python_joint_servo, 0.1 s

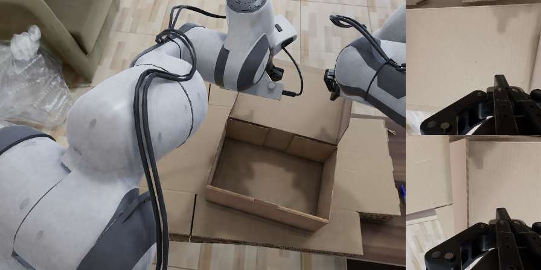R joints -105 1 111 -122 6 131 10, 576 -223 283, 15 13 -98, 14 98 15, 0. L joints -50 15 23 -108 -15 139 -8, 600 -30 271, 23 -20 -95, 22 96 -15, 0. Camera 59 49 966, 46 6 -89, 14 -99 0
right.servo_j([-1.834, 0.012, 1.940, -2.129, 0.110, 2.291, 0.171])
right.gripper.move(0.000)
left.servo_j([-0.869, 0.256, 0.399, -1.886, -0.270, 2.419, -0.136])
left.gripper.move(0.000)

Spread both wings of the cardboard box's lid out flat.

left.servo_j([-0.876, 0.254, 0.414, -1.874, -0.234, 2.429, -0.175])
